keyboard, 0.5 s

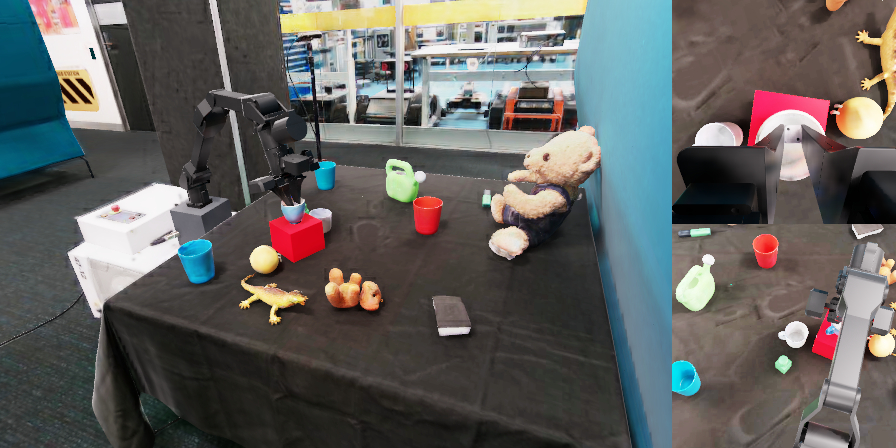R -130 404 912, 23 95 -21, -68 1 -73, 12. Camera 536, -3 46 89, 100 7 0

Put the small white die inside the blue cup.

> a1 f2 z15
